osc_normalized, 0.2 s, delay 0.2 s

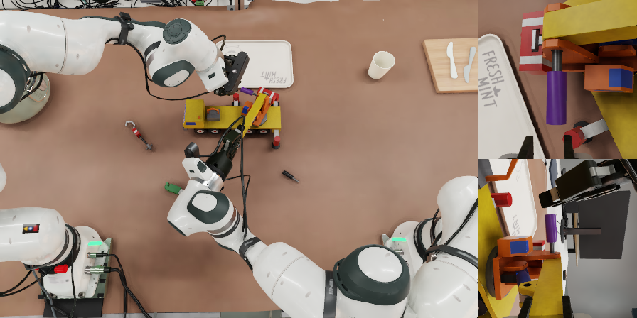R 334 12 149, 87 -48 -15, 13 -7 99, 27. L 517 26 129, 17 -38 -91, -85 41 -33, 28. Camera -86 10 1033, 35 1 -94, -1 -100 -1

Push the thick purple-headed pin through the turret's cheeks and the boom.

[0.000, 0.000, 0.000, 0.000, 0.000, 0.000, 0.99, -0.003, 0.000, -0.001, -0.005, -0.002, 0.001, 1.00]
